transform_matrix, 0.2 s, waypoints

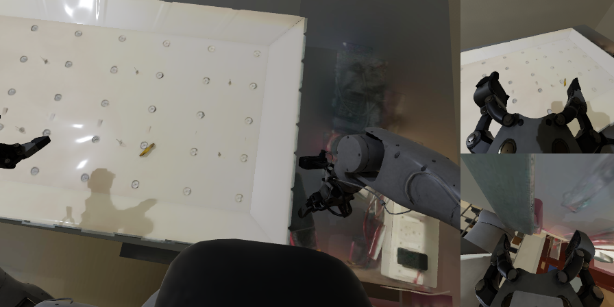R 292 -201 70, -45 13 -89, 28 -92 -28, 115. L 352 454 334, 89 -35 -27, -36 -93 2, 121. Camera 191 23 879, 27 4 -96, 15 -99 0
right matrix: 0.849 0.282 -0.446 0.292 0.374 -0.918 0.131 -0.201 -0.373 -0.278 -0.885 0.070; gripper: 0.115
left matrix: 0.262 -0.362 0.895 0.352 -0.085 -0.932 -0.352 0.454 0.961 0.016 -0.275 0.334; gripper: 0.121

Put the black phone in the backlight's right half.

right matrix: 0.848 0.286 -0.446 0.292 0.377 -0.917 0.129 -0.199 -0.372 -0.278 -0.886 0.064; gripper: 0.116
